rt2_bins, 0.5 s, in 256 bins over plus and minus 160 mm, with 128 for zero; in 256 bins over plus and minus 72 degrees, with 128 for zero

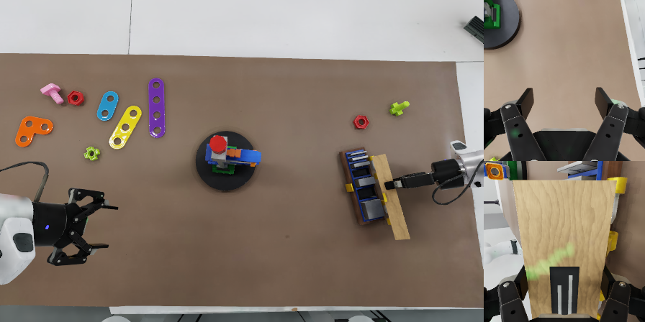R 500 -422 80, -17 82 -55, 12 -54 -84, 75. L 398 293 204, -13 -43 -90, -99 15 7, 79. Camera 459 9 765, 16 -2 -99, 0 -100 2

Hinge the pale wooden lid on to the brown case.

0 128 128 128 128 128 128 154 128 128 128 128 128 128 24
